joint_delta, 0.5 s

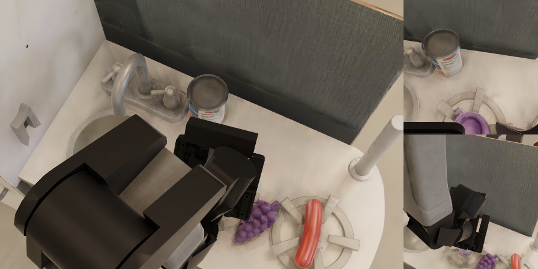R joints -13 111 20 45 -18 -17, 309 -31 54, 72 15 -68, 20 -98 0, 74. Camera 76 -126 883, 33 17 -93, 46 -89 0

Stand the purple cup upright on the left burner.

R457190449222460454499
